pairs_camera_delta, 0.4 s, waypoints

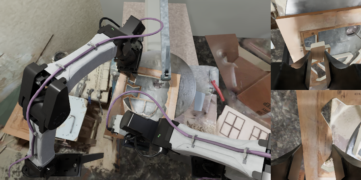R 18 172 688, -39 21 90, 22 -92 31, 57. L -11 -64 730, 26 21 94, 94 17 -29, 25. Camera 1102, -1 -31 -95

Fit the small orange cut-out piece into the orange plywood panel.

R: position x=+0 y=+0 z=+0 grip=-41 | L: position x=-2 y=+8 z=+21 rotation rx=-1.8 ry=-1.3 rz=-0.1 grip=-25
